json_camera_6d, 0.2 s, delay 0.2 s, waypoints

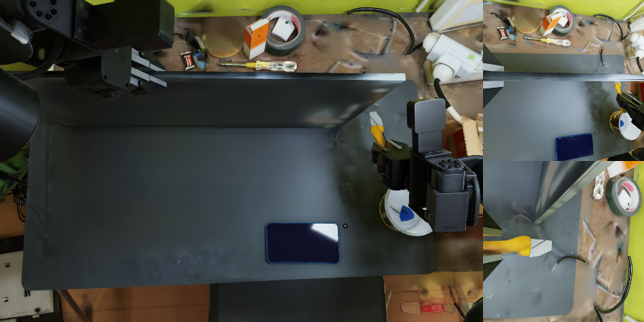R 267 -22 786, -10 -34 94, 99 -15 5, 19. L -118 -111 559, 43 9 90, 0 100 -10, 10. Camera 867, 2 -23 -97
{"right": {"position": [0.267, -0.022, 0.786], "rotation": [-0.121, -0.930, -0.346, 0.988, -0.148, 0.053], "gripper": 0.019}, "left": {"position": [-0.118, -0.111, 0.559], "rotation": [0.904, -0.038, -0.425, -0.003, 0.995, -0.096], "gripper": 0.010}}

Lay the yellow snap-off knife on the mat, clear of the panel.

{"right": {"position": [0.265, -0.033, 0.856], "rotation": [-0.107, -0.938, -0.330, 0.991, -0.129, 0.044], "gripper": 0.000}, "left": {"position": [-0.118, -0.110, 0.560], "rotation": [0.904, -0.040, -0.425, -0.002, 0.995, -0.099], "gripper": 0.000}}
